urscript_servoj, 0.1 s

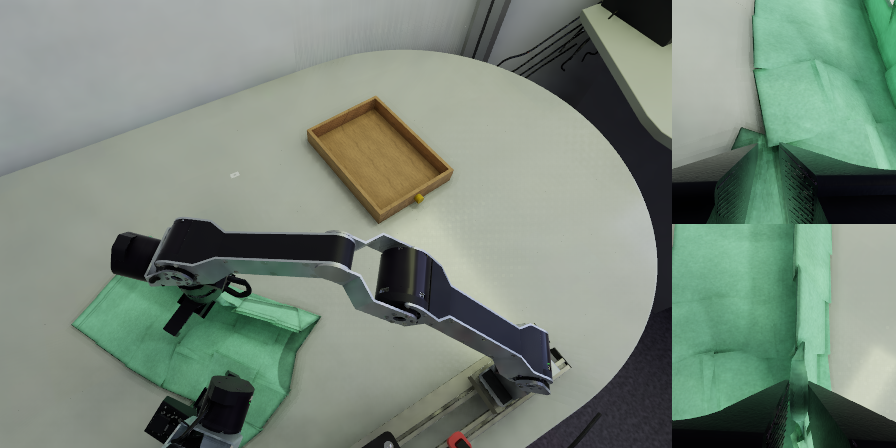R joints 49 138 123 -62 9 18, 360 82 83, 22 6 -97, 50 -86 6, 12. L joints -47 86 22 -7 -30 -77, 217 175 18, 54 11 -84, 49 -85 21, 16. Camera 50 14 733, 43 -25 -87, -50 -86 0
servoj([0.8601, 2.4150, 2.1516, -1.0854, 0.1529, 0.3060]) # right
rq_move(221) # right
servoj([-0.8205, 1.4964, 0.3876, -0.1287, -0.5164, -1.3453]) # left
rq_move(207) # left

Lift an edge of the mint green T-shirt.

servoj([0.8630, 2.4474, 2.1147, -1.0598, 0.1465, 0.3197]) # right
rq_move(255) # right
rq_move(209) # left
